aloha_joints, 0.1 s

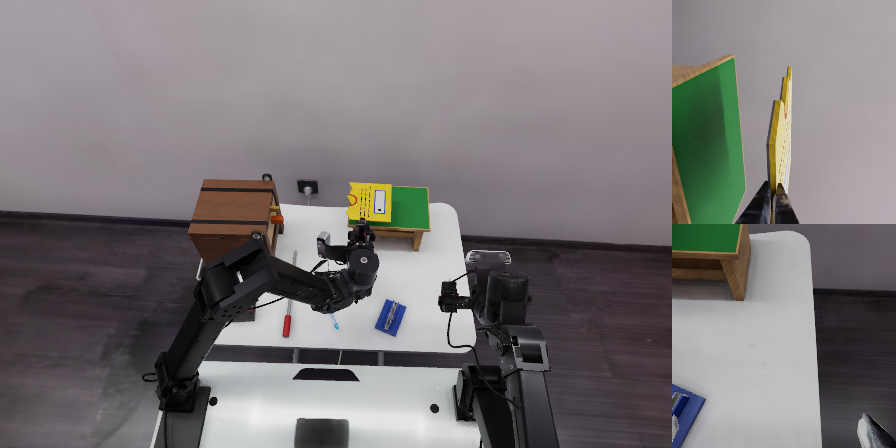R joints 0 25 32 -49 0 0, 200 -306 230, 74 -1 -67, 0 -100 1, 88. L joints -61 125 67 51 -59 -96, 375 -77 204, 99 -4 -10, 10 0 99, 4. Camera -185 -49 1007, 57 4 -82, 3 -100 -2
[-1.069, 2.180, 1.175, 0.888, -1.037, -1.675, 0.04, -0.003, 0.438, 0.566, -0.853, -0.003, -0.008, 1.00]

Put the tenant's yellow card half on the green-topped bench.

[-1.109, 2.431, 1.461, 0.979, -1.080, -1.579, 0.00, -0.003, 0.438, 0.567, -0.853, -0.003, -0.008, 1.00]
